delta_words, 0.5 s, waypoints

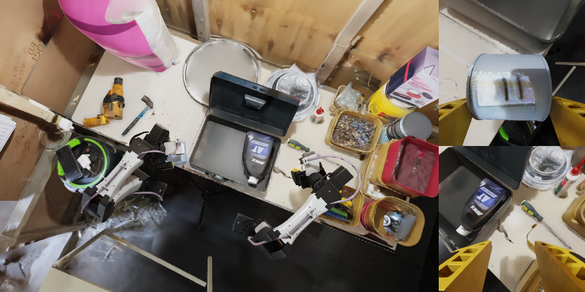R 329 1188 128, -21 81 55, 94 0 35, 57. L -215 1313 211, 32 94 5, 15 0 -99, 94. Camera 1419, 0 98 18, 100 0 0

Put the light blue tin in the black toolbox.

R right 0 tipaway 0 open 1 L right 2 down 21 away 7 ccw 1 tipleft 1 open 1
